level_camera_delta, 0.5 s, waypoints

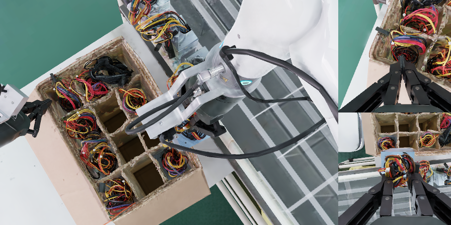R 31 729 142, -20 98 -6, -46 -4 89, 19. L -301 1012 233, 42 74 53, 78 0 -62, 0. Camera 1305, 0 98 20, 100 0 0

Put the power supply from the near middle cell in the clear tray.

R604584582499488483481 L499502498499500501501
